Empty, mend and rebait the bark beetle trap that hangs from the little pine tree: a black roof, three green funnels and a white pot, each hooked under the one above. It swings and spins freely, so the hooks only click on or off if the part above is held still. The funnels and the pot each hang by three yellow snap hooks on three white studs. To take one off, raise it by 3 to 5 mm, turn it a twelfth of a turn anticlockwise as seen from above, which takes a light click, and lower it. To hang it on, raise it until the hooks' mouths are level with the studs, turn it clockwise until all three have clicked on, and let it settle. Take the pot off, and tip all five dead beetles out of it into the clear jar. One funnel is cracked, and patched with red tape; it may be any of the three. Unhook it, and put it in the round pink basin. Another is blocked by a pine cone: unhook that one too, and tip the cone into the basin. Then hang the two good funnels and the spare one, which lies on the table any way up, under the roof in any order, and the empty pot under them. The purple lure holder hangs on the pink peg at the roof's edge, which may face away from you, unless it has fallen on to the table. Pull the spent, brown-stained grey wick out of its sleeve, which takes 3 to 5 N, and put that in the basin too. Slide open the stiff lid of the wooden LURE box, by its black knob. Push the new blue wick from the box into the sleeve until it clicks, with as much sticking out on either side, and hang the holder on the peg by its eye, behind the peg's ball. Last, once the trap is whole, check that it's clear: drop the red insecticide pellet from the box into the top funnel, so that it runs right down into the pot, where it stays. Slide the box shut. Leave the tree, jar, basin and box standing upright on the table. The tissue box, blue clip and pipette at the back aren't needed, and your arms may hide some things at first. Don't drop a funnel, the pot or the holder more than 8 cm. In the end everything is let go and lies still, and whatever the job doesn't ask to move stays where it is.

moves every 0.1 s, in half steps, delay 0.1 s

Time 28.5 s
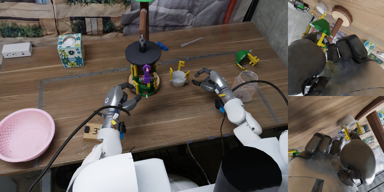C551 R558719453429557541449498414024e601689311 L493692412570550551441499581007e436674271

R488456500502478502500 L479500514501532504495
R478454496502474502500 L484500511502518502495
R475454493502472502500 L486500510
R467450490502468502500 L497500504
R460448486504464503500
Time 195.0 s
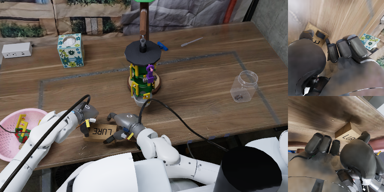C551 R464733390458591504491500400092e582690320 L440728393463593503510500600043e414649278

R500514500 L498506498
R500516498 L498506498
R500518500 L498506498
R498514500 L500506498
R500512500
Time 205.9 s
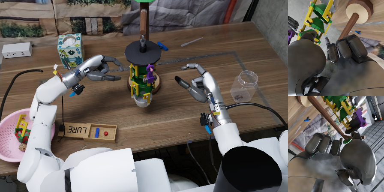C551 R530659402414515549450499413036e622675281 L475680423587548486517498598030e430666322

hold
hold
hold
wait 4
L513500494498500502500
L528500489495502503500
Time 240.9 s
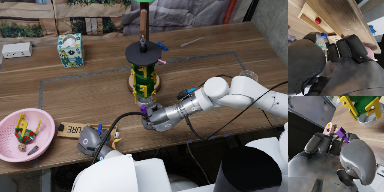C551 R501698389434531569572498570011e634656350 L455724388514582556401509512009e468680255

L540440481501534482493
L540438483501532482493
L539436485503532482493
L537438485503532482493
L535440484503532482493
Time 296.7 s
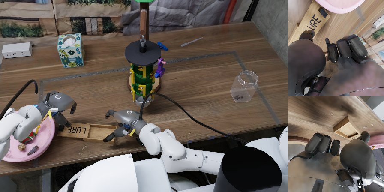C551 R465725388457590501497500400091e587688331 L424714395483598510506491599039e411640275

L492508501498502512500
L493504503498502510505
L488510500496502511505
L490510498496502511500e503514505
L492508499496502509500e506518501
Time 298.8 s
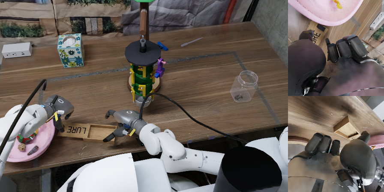C551 R464725388457590501498500400091e587688331 L417720394462593504510500599043e412645277

R503530505 L486528501
R504526503 L489524502498498500500
R500522502 L489524504
R502526502498498500500 L487528502
R502516502 L494518501
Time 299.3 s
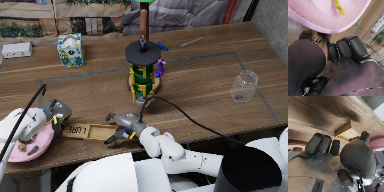C551 R464731389457590501498500400091e587688329 L413727394462592502509501600043e412646280

R503514505 L498510502
R502516502 L500504502
R502520498
R500518498 L500502500e504510499
R500514500 L500504500e504512499
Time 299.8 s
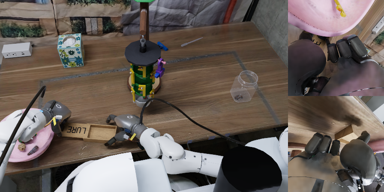C551 R465735389457590500499500400091e587688329 L413729394462592502509501600043e412647280

R502510500
R502508500 L497498504
R500506500 L498498502
R500504500
R500500500500500502460 L500498502500500500460
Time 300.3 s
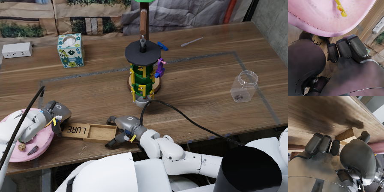C551 R465737389457590500499500400091e587689328 L413730394462593502509501600043e413648280

R500500500500500502460 L500498500500500500460
R502502500500502500480 L500498500502500500481
R502502500500500500484 L500500500500500500482
R502502500500500500484 L502500500500500500482
R502500500500500500484
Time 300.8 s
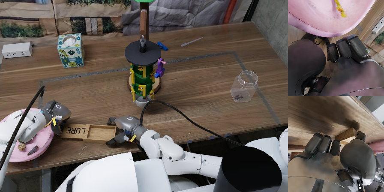C551 R464737389457590500498500400069e587689328 L412730394462592502509501600021e413648280

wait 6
L512500500
L527500499
L552500495
L568500494
L576500494
L570502495
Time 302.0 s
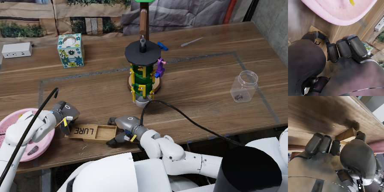C551 R465737389457590500498500400069e587689328 L423729393461592502508501600021e414651278

L551502497
L543502498
L537502497
L535502496
L527502497
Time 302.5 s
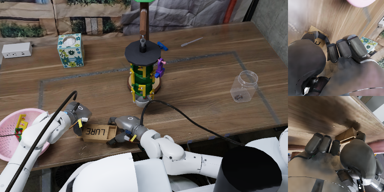C551 R465737389457590501498500400069e587689328 L434729393462592502509501600021e417654276

L523502498
L519502497
L519502497
L518502499
L518502499
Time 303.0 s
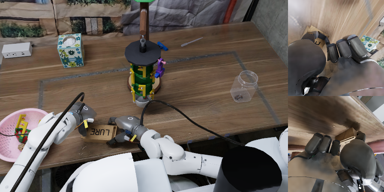C551 R465737389457590501498500400069e587689328 L438729392462592502509501600021e418655276

L514502499
L508502499
L504502499
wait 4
L508502499
L513502498
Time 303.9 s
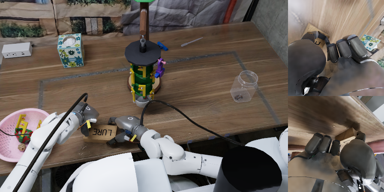C551 R465737389457590501498500400069e587689328 L440729392462592502509501600021e418656276

L510502500
L510502500
L510502500
L511502498
L511502498
L511502498
L511502498
L511502498
L511502498
L511502498
L511502498
L511502498
L511502498
R500500500500500500528 L511502498500502498528
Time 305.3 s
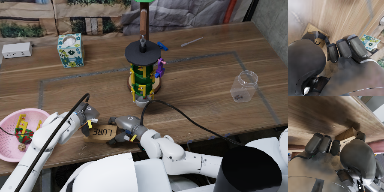C551 R465737390457590501498500400069e587689328 L440729392461592502508501600021e418656276

R500500500500500500528 L511502498500502498528
R500500500500500500518 L509502498500502498521
R506500511
R506500511
R504500509
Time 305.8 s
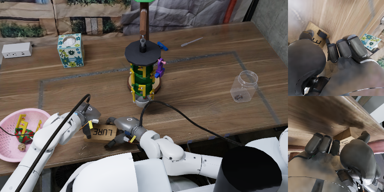C551 R464737388456590500499499400091e587689328 L442730392462592503509501600043e418657276

R504500509
R506500509
R505500507
R503476505 L508480499
R503452505 L516460499
R506430503502500500492 L513440498502500500506
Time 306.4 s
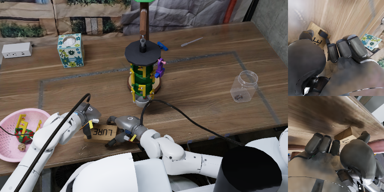C551 R465735389457590500498499400091e588688328 L443728391462593502509502600043e418656275

R510426500502500500492 L501434496502500500506
R523420494502500500471 L484428489502500500512
R532416492500500500476 L473422483502500502510
R521446494500500502491 L476450487502498502506
R504476499 L488480498
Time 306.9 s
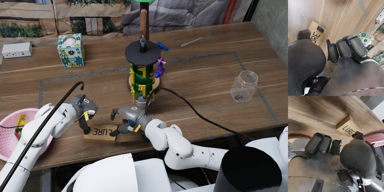C551 R470718388457590500498499400058e591687334 L442713388463593502509501600056e416651272

hold
hold
hold
hold
hold
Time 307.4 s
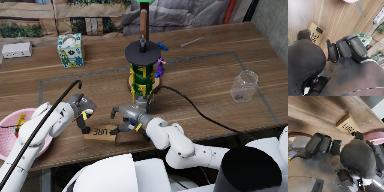C551 R470716388457590500498499400058e592687334 L441711388462593502509501600057e416650271

hold
hold
hold
hold
hold
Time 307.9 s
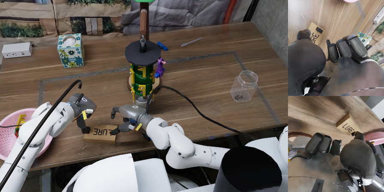C551 R470716388457590500498499400058e592687334 L441711388462593502509501600057e416650271

hold
hold
hold
hold
hold
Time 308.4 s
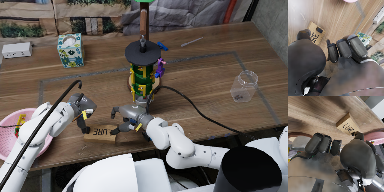C551 R470716388457590500498499400058e592687334 L441711388462593502509501600057e416650271

done
